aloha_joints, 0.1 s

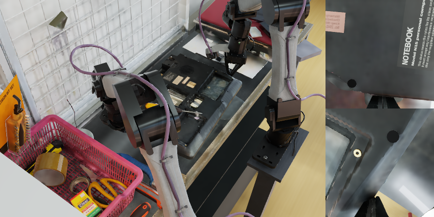R joints -41 115 73 -58 -9 -72, 253 -413 31, -3 23 -97, 51 -84 -22, 0. L joints -28 129 94 -46 10 52, 392 -12 27, 6 -22 -97, -99 -16 -3, 0. Camera -117 488 875, 40 -55 -73, -81 -58 -1
[-0.493, 2.246, 1.643, -0.804, 0.173, 0.905, 0.00, -0.710, 2.006, 1.275, -1.019, -0.155, -1.258, 0.00]

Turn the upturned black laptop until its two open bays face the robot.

[-0.495, 2.370, 1.829, -0.876, 0.290, 0.932, 0.00, -0.726, 1.960, 1.141, -1.048, -0.243, -1.325, 0.00]
